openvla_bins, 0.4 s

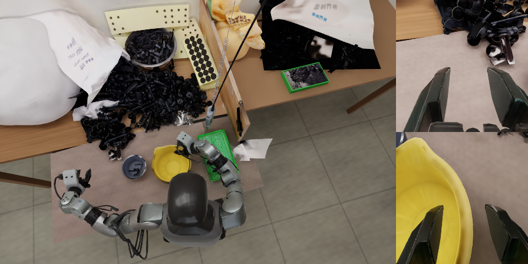R -97 81 1069, -74 8 67, 45 -68 58, 43. L -498 173 955, -7 -58 81, 100 -7 4, 39. Camera 1108, 1 -34 -94

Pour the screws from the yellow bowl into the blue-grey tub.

163 118 85 151 126 135 148 128 128 128 128 128 128 124
